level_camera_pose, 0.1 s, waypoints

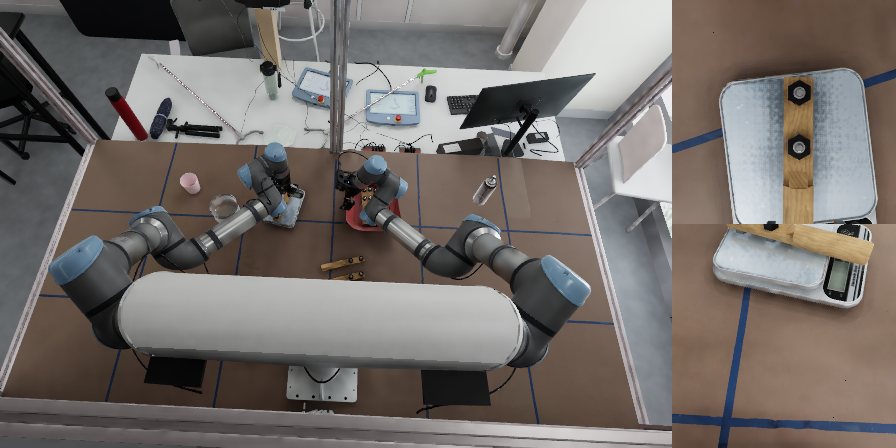R 47 1523 825, -41 91 -1, 0 1 100, 88. L -202 1503 847, 0 100 0, -93 0 37, 42. Camera 1609, 1 91 42, 100 -2 0
R512881456459591499500501600088 L449876462500600500407500537042

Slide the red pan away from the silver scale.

R527881457459591499499501600088 L450876462500600500407500537042
